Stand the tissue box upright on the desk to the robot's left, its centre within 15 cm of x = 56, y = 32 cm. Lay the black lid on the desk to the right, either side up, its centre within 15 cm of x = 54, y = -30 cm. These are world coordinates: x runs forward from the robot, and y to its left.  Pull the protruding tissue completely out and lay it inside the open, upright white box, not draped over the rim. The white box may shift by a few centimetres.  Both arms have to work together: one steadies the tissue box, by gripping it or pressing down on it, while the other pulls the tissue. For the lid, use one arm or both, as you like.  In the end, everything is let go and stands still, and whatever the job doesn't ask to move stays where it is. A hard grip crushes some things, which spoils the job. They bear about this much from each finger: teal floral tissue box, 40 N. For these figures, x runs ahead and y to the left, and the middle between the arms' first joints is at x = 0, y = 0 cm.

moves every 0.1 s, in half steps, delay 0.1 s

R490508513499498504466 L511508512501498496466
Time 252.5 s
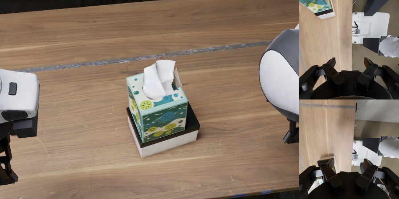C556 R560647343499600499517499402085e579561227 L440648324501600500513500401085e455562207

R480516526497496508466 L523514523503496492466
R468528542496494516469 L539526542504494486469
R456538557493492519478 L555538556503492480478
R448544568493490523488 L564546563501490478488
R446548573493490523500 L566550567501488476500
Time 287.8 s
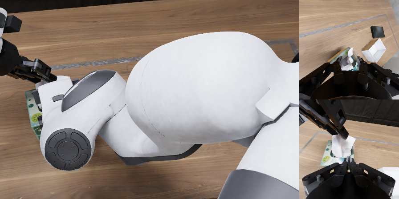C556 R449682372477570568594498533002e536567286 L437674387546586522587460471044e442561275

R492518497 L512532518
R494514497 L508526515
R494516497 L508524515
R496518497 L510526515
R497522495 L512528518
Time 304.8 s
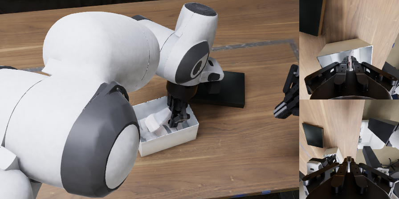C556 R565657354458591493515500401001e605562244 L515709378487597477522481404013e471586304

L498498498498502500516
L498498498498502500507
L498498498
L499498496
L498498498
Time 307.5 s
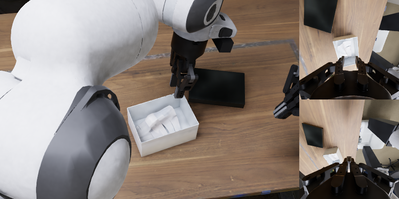C556 R565657354458591493515499401001e605562244 L515676382485596478521481404034e469577297

L509504495
L509504495
L506504497
L504504499
L502504498
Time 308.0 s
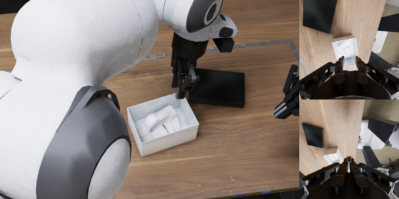C556 R565657354458591493515499401001e605562244 L516676381487596477521480404034e469577297

L500504500
L500504500
L500504500
L500504500
L500504500
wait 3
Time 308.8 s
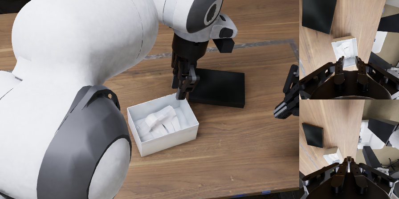C556 R565657354458591493515500401001e605562244 L516677381487596476521479404034e469577297

hold
hold
hold
hold
hold
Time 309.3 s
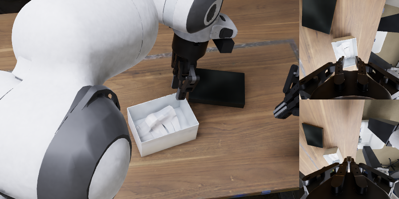C556 R565657354458591493515500401001e605562244 L516677381487596476521479404034e469577297

hold
hold
hold
hold
hold
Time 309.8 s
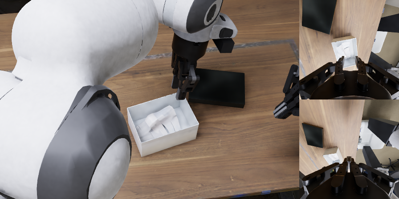C556 R565657354458591493515500401001e605562244 L516677381487596476521479404034e469577297

done
